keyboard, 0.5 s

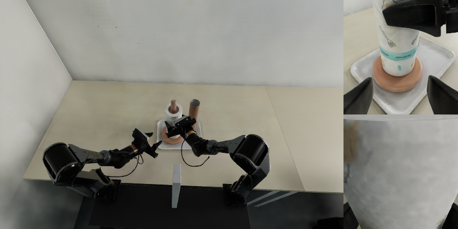R 13 773 499, -51 27 82, 85 -1 53, 81. L -82 812 411, 63 43 64, 71 1 -70, 60. Camera 952, 0 82 57, 100 0 0

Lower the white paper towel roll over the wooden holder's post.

R> a1 r1 z19 L> r1 w1
